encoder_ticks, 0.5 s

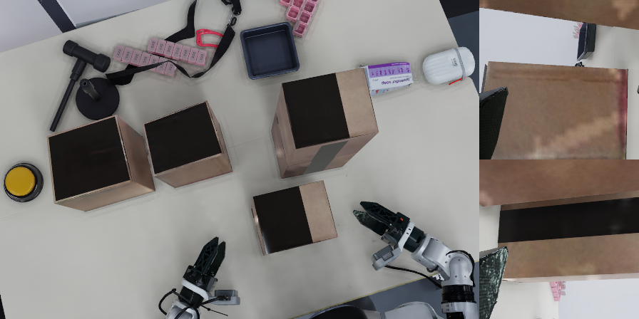R joints 20 -30 -21 -8 -52 -58 -3, 220 -164 104, 77 64 -6, 12 -5 99, 82. L joints 8 35 12 -1 51 -58 5, 250 135 107, 69 -73 0, -12 -11 -99, 82. Camera 200 105 1547, 14 -5 -99, -33 -94 0
2274,1706,1809,1961,1454,1385,2009,82,2135,2451,2183,2039,2634,1390,2102,82

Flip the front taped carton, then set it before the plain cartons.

2219,1666,1786,2042,1286,1246,1819,82,2076,2487,2185,2092,2795,1269,2256,82
